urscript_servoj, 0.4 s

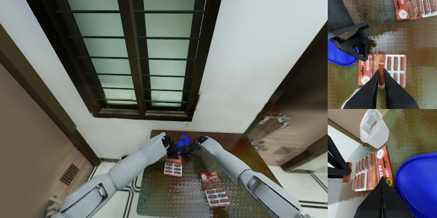R joints -33 -25 48 53 -20 -30 74, 581 -75 13, -21 80 -56, 75 -23 -62, 0. L joints 33 25 -56 -85 -18 35 69, 527 -36 73, -6 -40 -91, -99 11 2, 13. Torso joints -215. Base. Camera 152 59 804, 79 -1 -61, 0 -100 1
servoj([-0.5821, -0.4379, 0.8291, 0.9329, -0.3552, -0.5302, 1.2901]) # right
rq_move(255) # right
servoj([0.5825, 0.4314, -0.9814, -1.4910, -0.3182, 0.6120, 1.2108]) # left
rq_move(217) # left
set_torso([-0.215])
set_base([0.000, 0.000, 0.0000])

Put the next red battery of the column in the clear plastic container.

servoj([-0.5645, -0.4436, 0.8478, 0.9275, -0.3336, -0.5368, 1.2645]) # right
servoj([0.6675, 0.4962, -0.9970, -1.4873, -0.3808, 0.7325, 1.2771]) # left
rq_move(255) # left
set_base([0.000, 0.000, -0.0002])
